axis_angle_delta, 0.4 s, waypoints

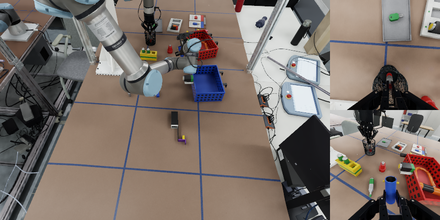R 476 17 113, -18 67 -72, 90 41 15, 29. L 221 267 93, 0 1 -100, 100 4 0, 9. Camera 416 -1124 1014, -3 58 -82, 100 6 1

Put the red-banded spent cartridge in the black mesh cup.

right position: 0.0 0.0 0.0; gripper: 0.0
left position: 0.0 0.0 0.0; rotation: -0.68 0.73 0.01 0.5; gripper: 2.4
